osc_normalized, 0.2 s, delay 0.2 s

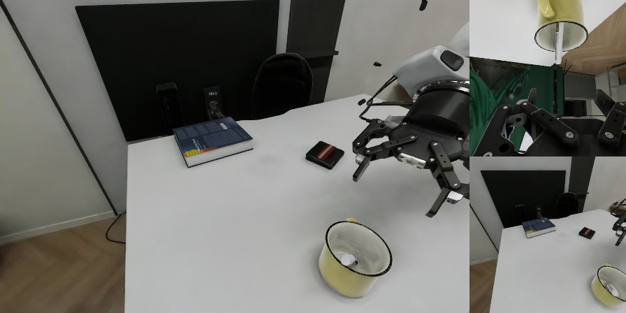R 357 277 188, -29 79 -54, -94 -35 0, 88. Camera 239 541 410, 77 -27 -58, -36 -93 -4

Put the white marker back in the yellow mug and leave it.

[0.000, 0.000, 0.000, 0.000, 0.000, 0.000, -1.00]
